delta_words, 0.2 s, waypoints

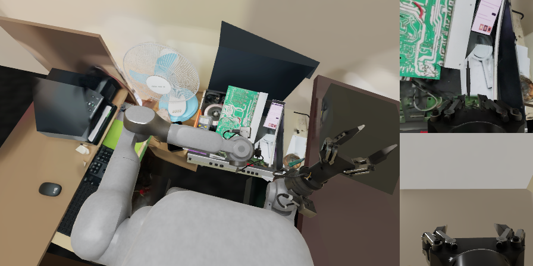R 382 408 151, 42 -84 35, 88 28 -38, 88. L 265 936 266, 44 87 21, 89 -41 -20, 22. Camera 1028, 0 93 37, 100 0 0

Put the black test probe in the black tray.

R right 0 L right 8 down 16 near 1 tipaway 0 close 1
